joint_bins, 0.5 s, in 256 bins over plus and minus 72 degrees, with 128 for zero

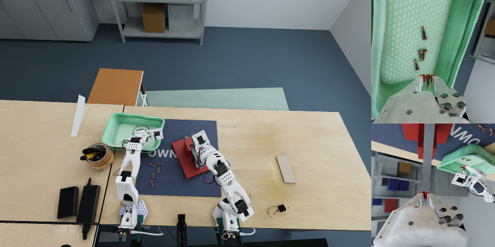R joints -38 -34 4 58 91, 202 -50 199, 73 44 -53, -53 85 -2, 0. L joints 1 14 -8 44 16, 322 177 82, 64 -3 -77, 76 16 63, 9. Camera -103 -3 871, 52 -1 -85, 2 -100 2

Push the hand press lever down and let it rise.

128 128 128 128 128 0 126 158 100 139 128 0
